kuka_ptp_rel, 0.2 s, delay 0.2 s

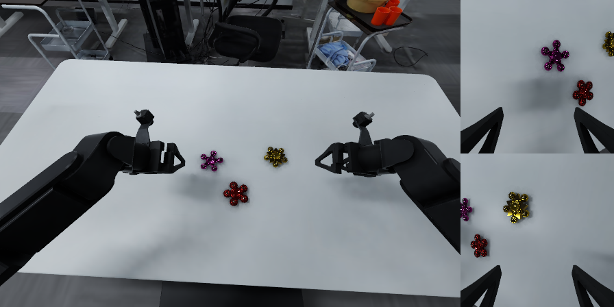R joints -3 43 20 -112 -65 -23 66, 462 -241 114, 31 42 -85, 11 -91 -40, 79. L joints 12 -40 -37 116 62 37 -64, 459 173 114, 29 -40 -87, -14 -91 38, 79. Torso joints 55. Base. Camera 220 22 576, 50 -1 -86, 0 -100 1

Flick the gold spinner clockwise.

R: PTP_REL {A1 0.34, A2 0.41, A3 -0.27, A4 -0.27, A5 0.00, A6 0.00, A7 -0.10}
R: GRIP(80.0)
L: PTP_REL {A1 -0.84, A2 -0.92, A3 0.62, A4 0.30, A5 0.45, A6 -0.42, A7 0.60}
L: GRIP(79.8)
